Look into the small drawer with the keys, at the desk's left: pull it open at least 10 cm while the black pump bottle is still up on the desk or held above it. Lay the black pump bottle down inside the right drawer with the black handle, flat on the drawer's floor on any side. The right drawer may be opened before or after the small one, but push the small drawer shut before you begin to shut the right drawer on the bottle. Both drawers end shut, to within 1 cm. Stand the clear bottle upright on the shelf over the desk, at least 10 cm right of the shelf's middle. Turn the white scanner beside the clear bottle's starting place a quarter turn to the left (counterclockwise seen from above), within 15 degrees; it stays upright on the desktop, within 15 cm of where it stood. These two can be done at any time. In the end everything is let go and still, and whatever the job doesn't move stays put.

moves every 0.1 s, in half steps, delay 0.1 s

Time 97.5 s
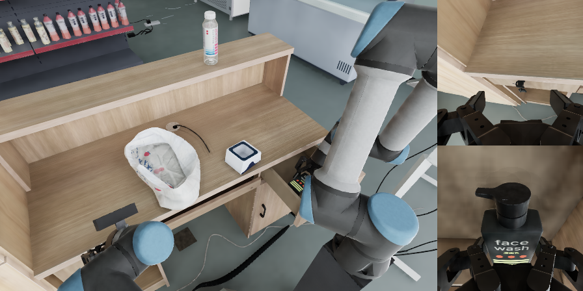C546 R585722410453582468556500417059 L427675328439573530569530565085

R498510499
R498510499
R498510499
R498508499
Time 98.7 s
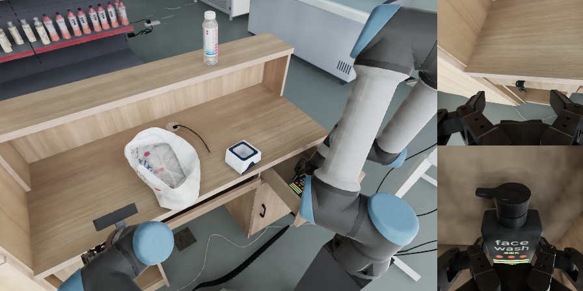C546 R585726410453582468556500417059 L427675328439573530569530565085

R498506499
R500506500
R500506500
R500506500
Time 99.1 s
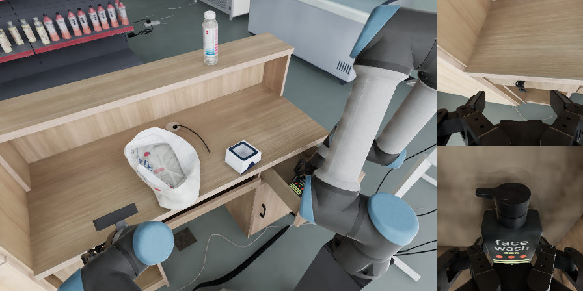C546 R585726410453582468556500417059 L427675328439573530569530565085

R498504499500500500519
R498502499500500500519
R500500500500500500519
R500500500500500500513
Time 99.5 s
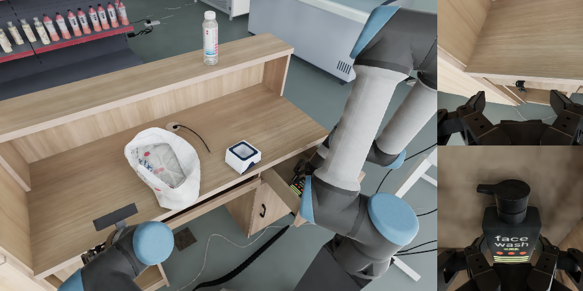C546 R585727410453582468556500417071 L427675328439573530569530565085

hold
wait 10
R500468500504496501500
R500438500506492502500
R506398499510488502500
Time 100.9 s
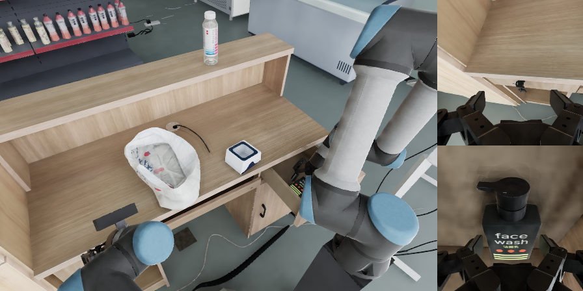C546 R585726409453582468556500417078 L427675328439573530569530565085

R511382498513486502500
R544390489522478503460
R574412481527472504460
R574452481522476503460
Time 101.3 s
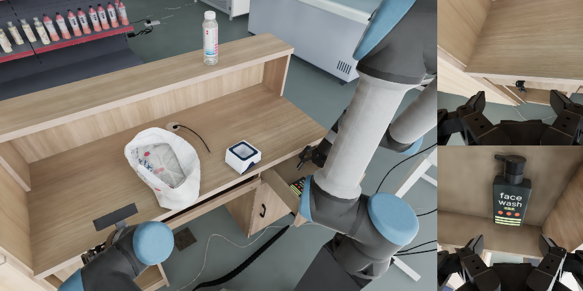C546 R589705408454584471565510425069 L427675328439573530569530565085

R551474487514484500460
R532492493509490501460
R533492491509490501463
R533492491509490501473
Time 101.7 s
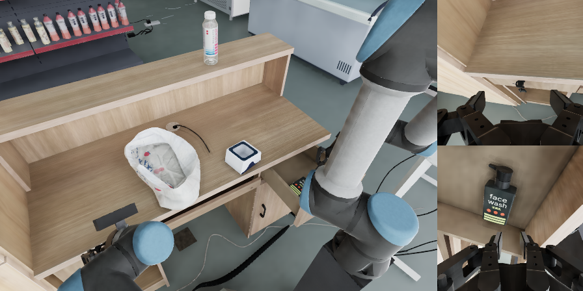C546 R598701406456586474573517434018 L427675328439573530569530565085

R533492491509492501490
R533492491509492501500
R526492494507494500500
R525492493506492499500
